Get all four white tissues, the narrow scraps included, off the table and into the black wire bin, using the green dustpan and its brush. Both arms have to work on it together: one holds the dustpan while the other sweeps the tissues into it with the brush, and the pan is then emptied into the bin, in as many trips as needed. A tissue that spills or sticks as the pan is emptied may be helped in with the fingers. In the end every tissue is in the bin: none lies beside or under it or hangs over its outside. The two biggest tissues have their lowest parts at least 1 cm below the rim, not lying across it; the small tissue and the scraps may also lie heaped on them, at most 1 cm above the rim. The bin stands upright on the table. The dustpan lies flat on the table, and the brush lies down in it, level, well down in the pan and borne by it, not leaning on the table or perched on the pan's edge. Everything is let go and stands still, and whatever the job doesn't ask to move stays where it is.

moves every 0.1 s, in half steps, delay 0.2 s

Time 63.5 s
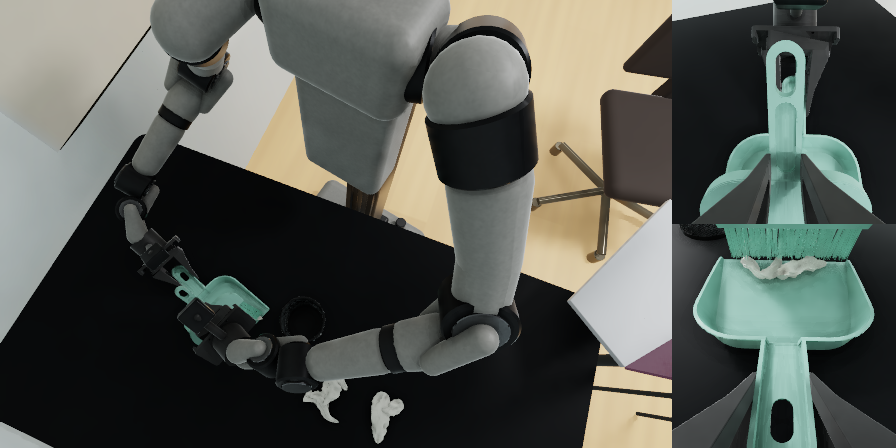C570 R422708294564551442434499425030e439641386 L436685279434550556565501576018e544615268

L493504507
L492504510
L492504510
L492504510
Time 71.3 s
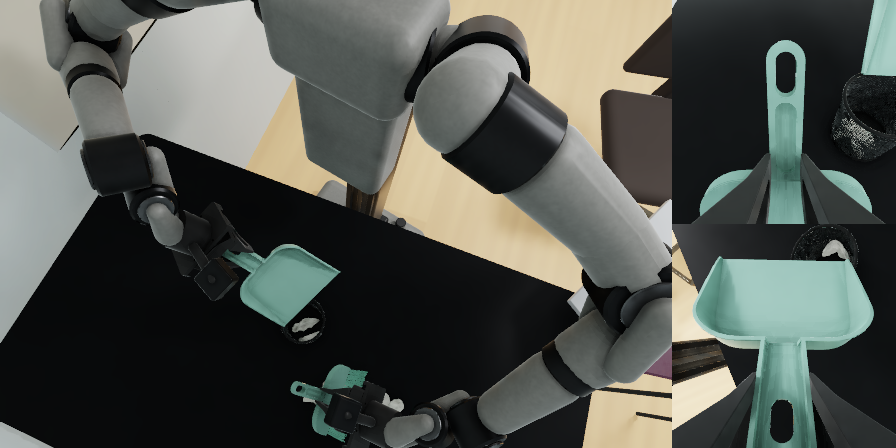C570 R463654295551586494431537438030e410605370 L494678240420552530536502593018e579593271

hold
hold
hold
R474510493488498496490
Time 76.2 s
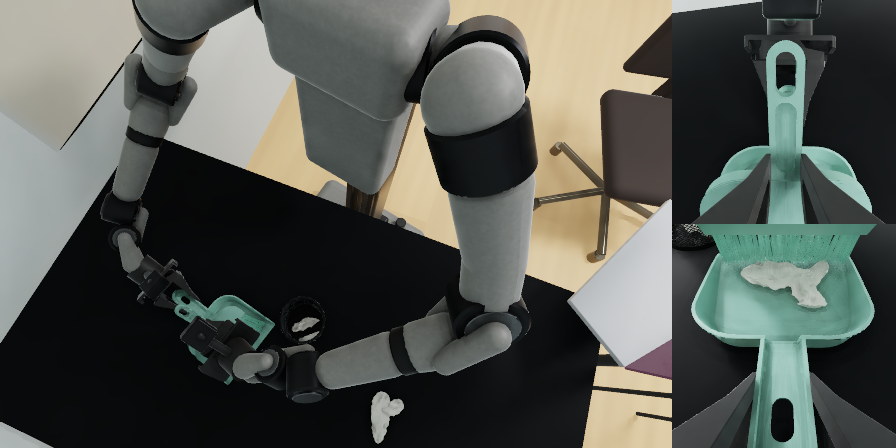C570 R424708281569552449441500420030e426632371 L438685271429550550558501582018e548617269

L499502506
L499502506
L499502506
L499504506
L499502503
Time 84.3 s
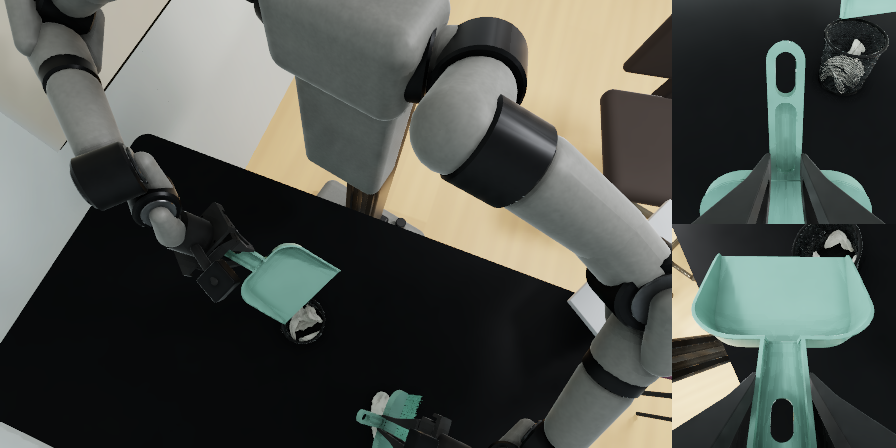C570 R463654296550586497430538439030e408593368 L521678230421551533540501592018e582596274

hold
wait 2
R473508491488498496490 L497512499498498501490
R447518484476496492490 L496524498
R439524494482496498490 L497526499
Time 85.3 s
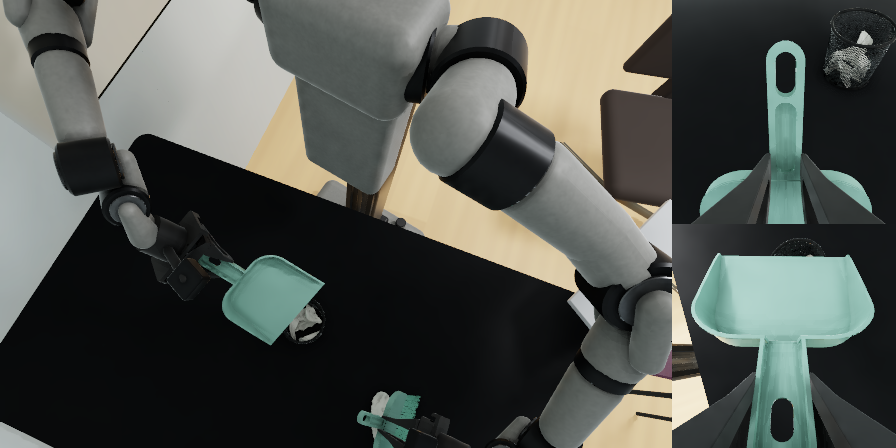C570 R451658290557579480436528429030e407587378 L521683228420551531537502593018e581601274

R446522487476492492490 L494520506
R448528493481496493490 L496516505
R453542502485500495490 L475510514500500500490
R461546495481498493490 L454506521
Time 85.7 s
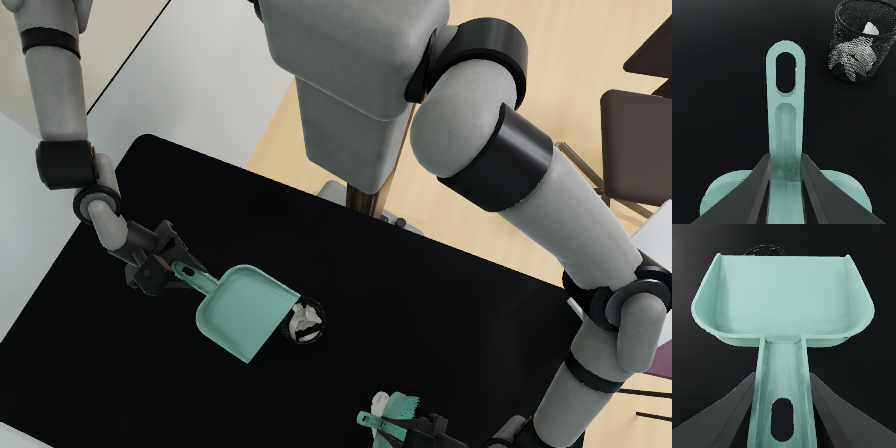C570 R439662287561574470438520424030e408586382 L521686228420551531537502593018e580603274

R455550493482498495490 L444502524500498500490
R462554493484498494490 L445500519
R468552487480496491490 L444498517
R466552489481498493490 L449500517
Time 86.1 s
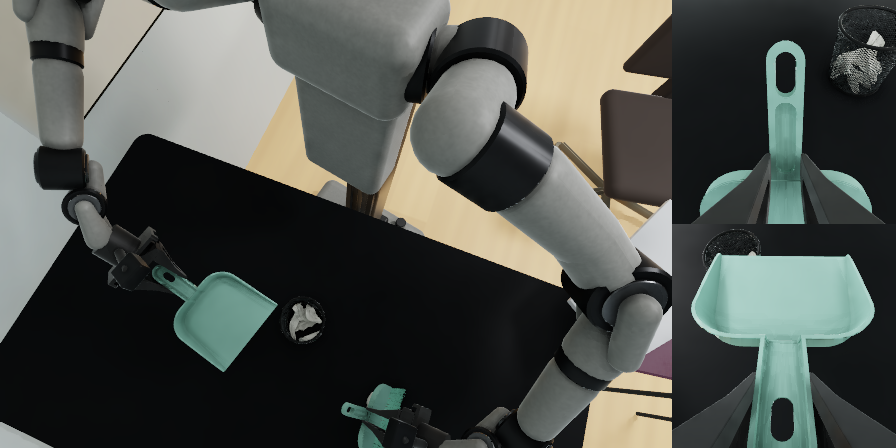C570 R429671285563567460439511422030e409593383 L512687233419550531537502593018e579603274

R481564493486498493490 L445500522
R497570495488498493490 L439500523
R507566496491498494490 L442498521
R515568497492496495490 L444498520
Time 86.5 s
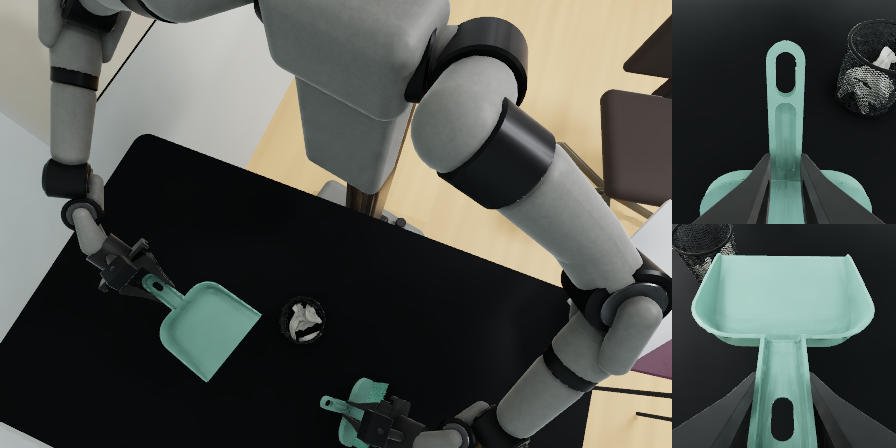C570 R421682283565559452439503421030e411605380 L503687235420551530536502593018e578603273

R514570496492496495490 L445500522
R517568496494498494490 L443500525500504500490
R523568499497496495490 L435498528
R523566495 L428498528500504500490
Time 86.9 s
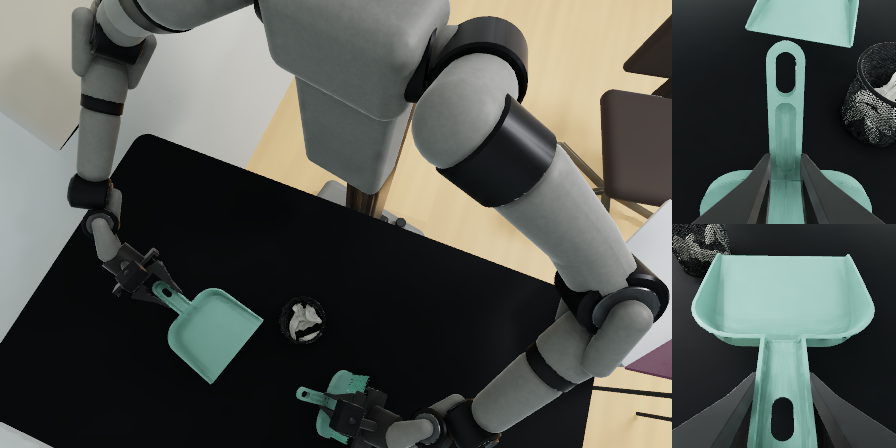C570 R421696283566555449439500421030e416617376 L493687239420551531537502593018e576604272

R519540492 L444496524
R521528491 L444498524498506501490e487518502
R517528494 L440502529497506499490e484522501
R511522495 L450498523
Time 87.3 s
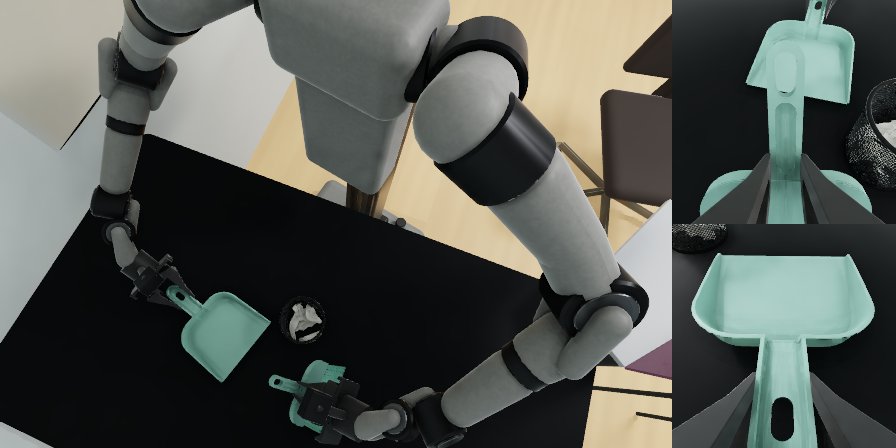C570 R423705283567554449439500420030e420624372 L483687243421551534540501592018e573606271

R516508499 L445496529499506503490
R513502501 L439502530500506500490
R508502502 L450500525
R508502502 L444496531498508501490
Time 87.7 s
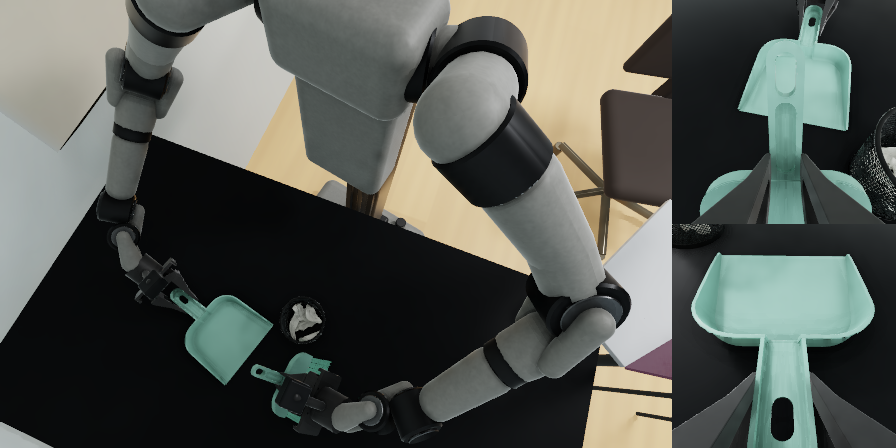C570 R423708282567554449439500420030e422626370 L473687247422551536542501591018e570610271

R508502502 L441498534497510499490
R507502503 L451498527498506501490
R507502503 L448496534498508501490
R506502501 L444502539499510498490
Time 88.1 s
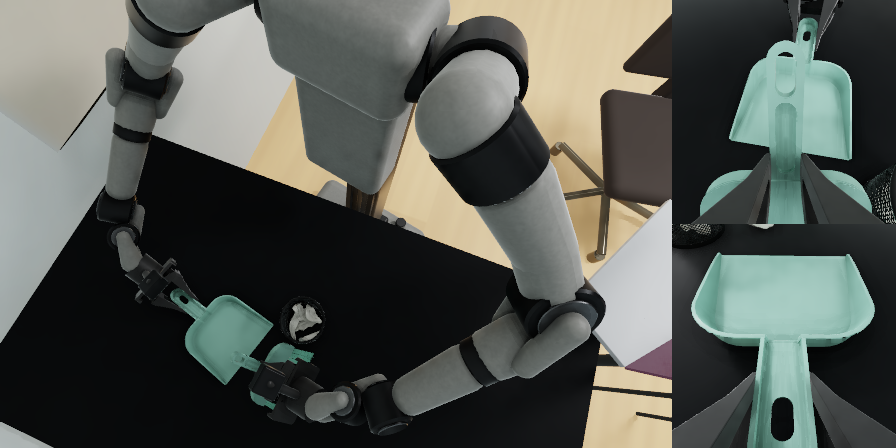C570 R424708282567554449440500420030e422626370 L462686253423549540547502588018e565613271

R504502502 L455500529497508499490
L450494537498510501490
L449500543499512498490
L460500533499510498490
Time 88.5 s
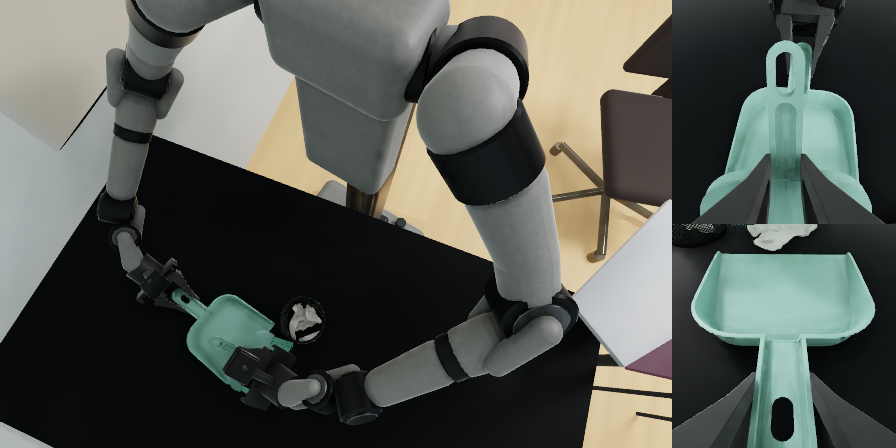C570 R424708282568554450440500420030e422627369 L455686259425550543551502586018e559616270

L459494539498512501490
L462498534497512499490
L476504525499508498490
L474498529
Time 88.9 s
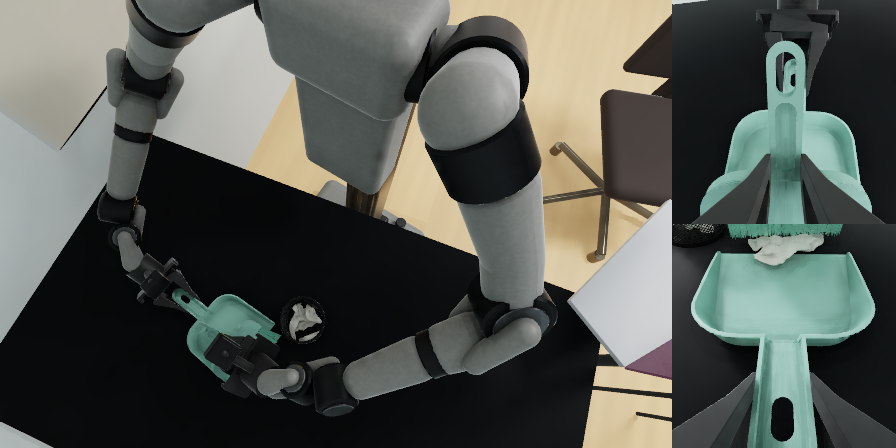C570 R424708282568554450440500420030e422627370 L447686264428551547556502583018e555617270

L476500525
L474500526
L479496519497504499490
L481496515
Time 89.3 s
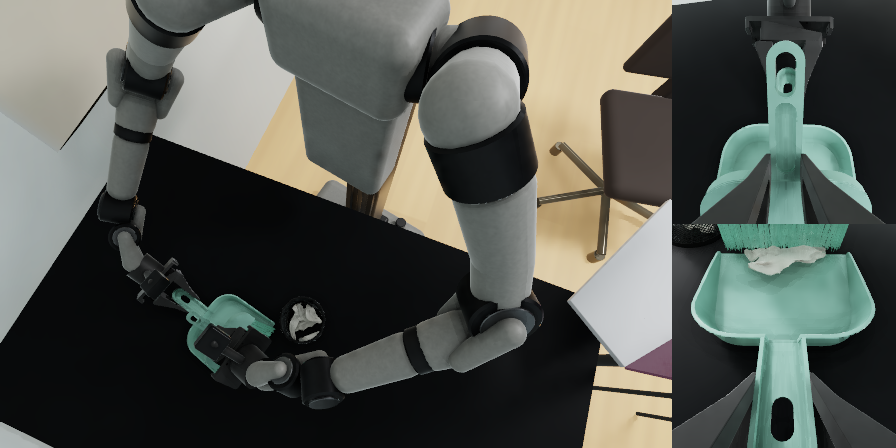C570 R424708282568554450440500420030e422627370 L443686269429550550558501582018e552619271

L483496511e492508505
L484498515e493510507
L484498515
L482496516
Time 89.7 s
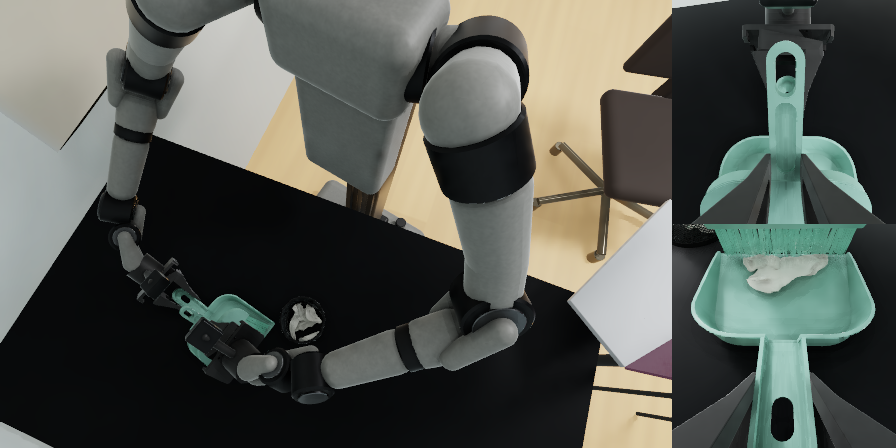C570 R424708282568554450440500420030e422627370 L440686270430551550559502581018e550620271

L481496515
L486496511
L491498508
L496500505
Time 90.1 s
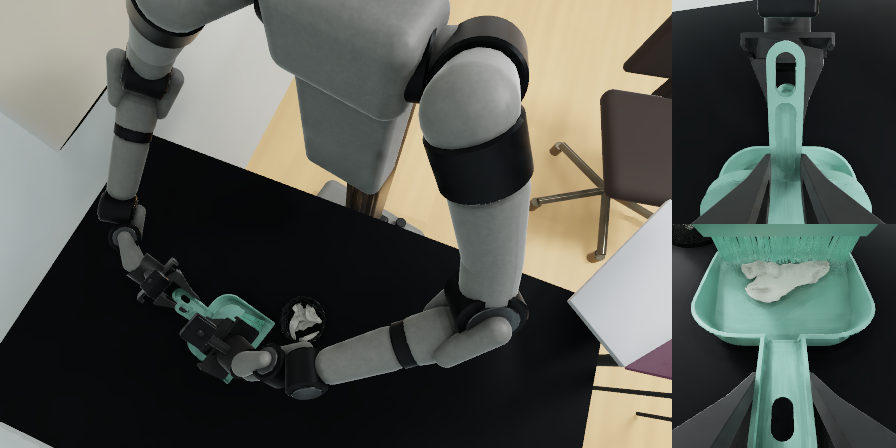C570 R424708282568554450440500420030e422627370 L438685272430551550559502581018e549621271

L496500505
L496500505
L496498505
L496498505
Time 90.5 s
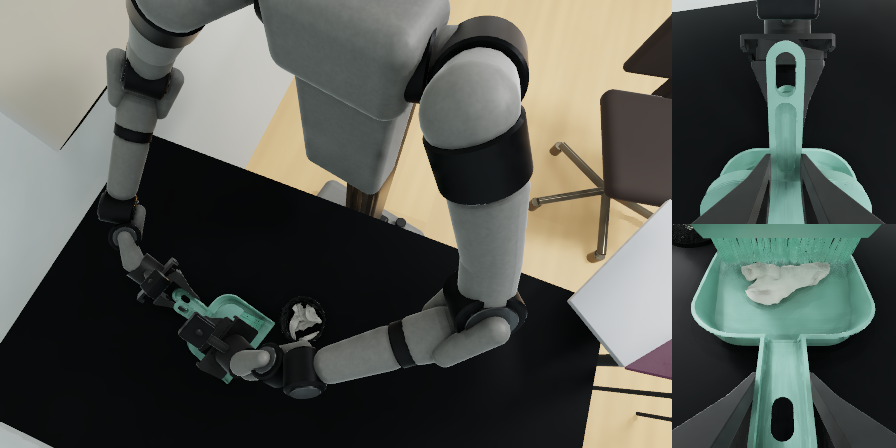C570 R424708282568554450440500420030e422627370 L438686272430551550559502581018e549621272

hold
hold
hold
hold
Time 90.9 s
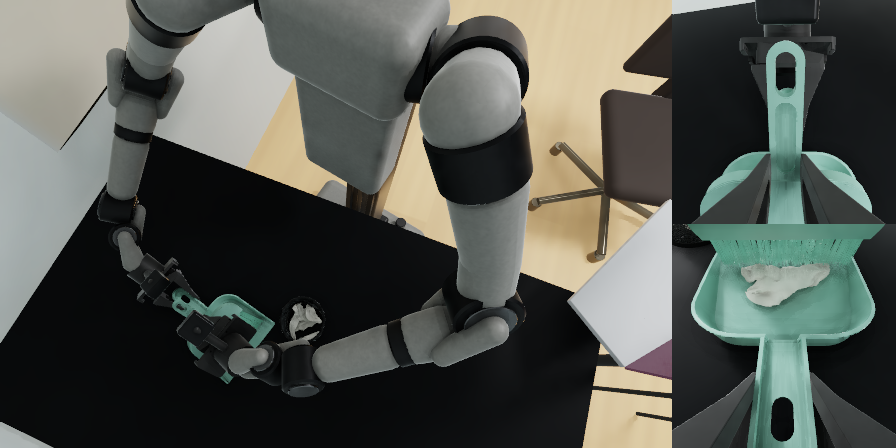C570 R424708282568554450440500420030e422627370 L437686272430551550559502581018e550620271

L519484485
L537466469503498501490
L547464448503494501490
L548472435502492499490
L530474451
R496478501497502495490 L529476453498494501490
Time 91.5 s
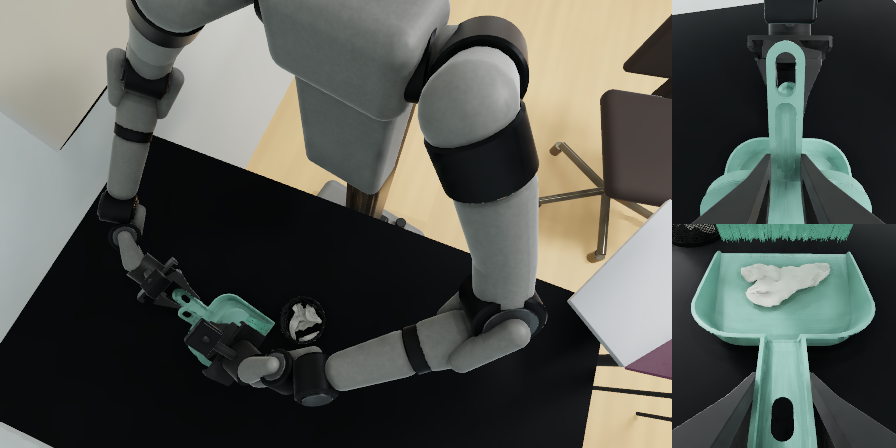C570 R424708282568554450440501420030e422627370 L444681266429551548556501583018e554617270

R491458504491502489490 L536478445501490502490
R484446505487502484490 L544476433501486502490
R485464503492502491490 L532486450500490500490
R488462500498500489490 L531486460500492500490
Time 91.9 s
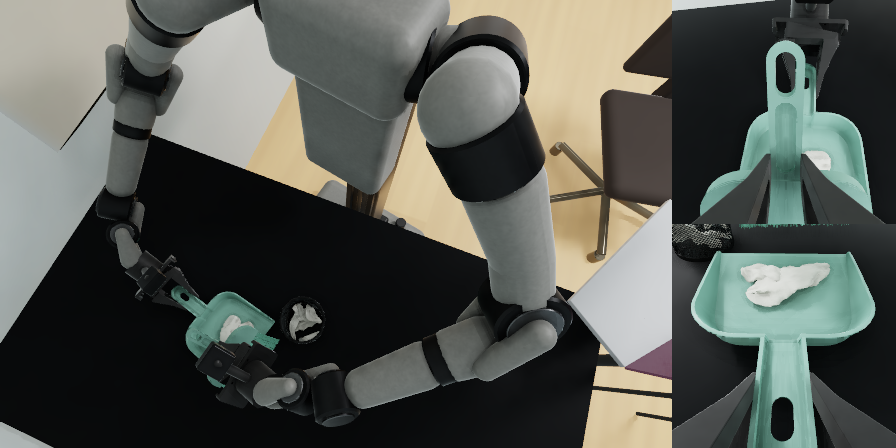C570 R424703283571547448440502420030e421626372 L451678256425551543551501586018e559613269

R489450498502500484490 L534478454499488503490
R484442498505500482490 L548476435499484503490
R483460497503500491490 L537488450500488500490
R495454508508498487490 L513494480
